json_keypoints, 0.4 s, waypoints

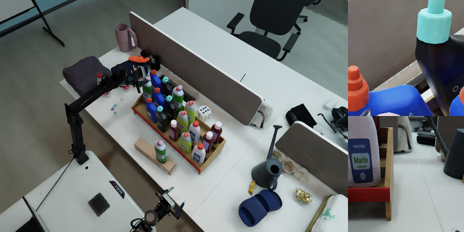R 249 -309 175, 100 -3 -3, -3 -100 2, 88. L 561 264 359, 89 -29 -35, -42 -82 -38, 28. Camera 46 -476 1364, 37 37 -85, 71 -70 1
{"right": {"points": [129.5, -305.3, 178.4, 250.8, -254.3, 173.5, 248.0, -362.7, 176.0]}, "left": {"points": [454.2, 298.7, 401.1, 550.6, 243.8, 349.5, 571.0, 283.6, 367.6]}}

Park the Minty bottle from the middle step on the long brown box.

{"right": {"points": [129.5, -305.3, 178.5, 250.8, -254.4, 173.6, 248.0, -362.7, 176.1]}, "left": {"points": [449.0, 297.8, 418.4, 554.0, 255.2, 377.7, 561.9, 271.7, 385.7]}}
